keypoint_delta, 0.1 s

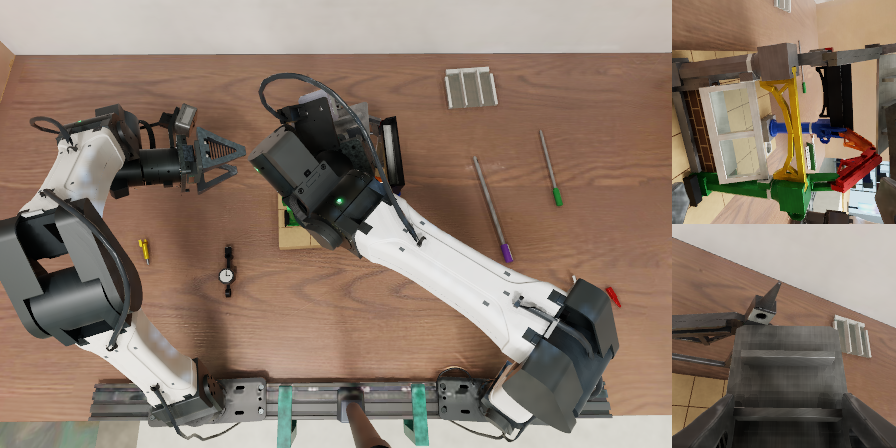R 17 540 334, 21 47 86, 90 -44 3, 50. L -175 619 331, 91 33 25, 35 -93 -8, 90. Camera 784, 0 94 33, 100 0 0

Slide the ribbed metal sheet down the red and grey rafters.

R496503500532483500457521500 L500508500498493501510488496
